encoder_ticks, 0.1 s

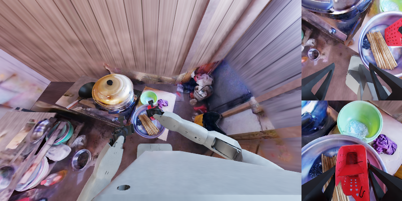R joints -20 -26 65 98 -73 -37 -53, 461 48 125, 47 18 -86, 36 -93 0, 73. L joints -38 20 -5 -134 65 54 -60, 278 251 207, 38 9 -92, 23 -97 -1, 89. Torso joints -133. Base. Head 0 62. Camera 161 59 895, 47 0 -88, 0 -100 0
1818,1751,2787,3165,1219,1625,1445,73,1610,2280,1994,523,2787,2665,1368,89,-133,0,0,2048,2048,2752

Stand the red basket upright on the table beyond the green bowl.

1818,1751,2787,3165,1219,1625,1445,61,1610,2280,1994,523,2787,2665,1368,89,-133,0,0,2048,2048,2752
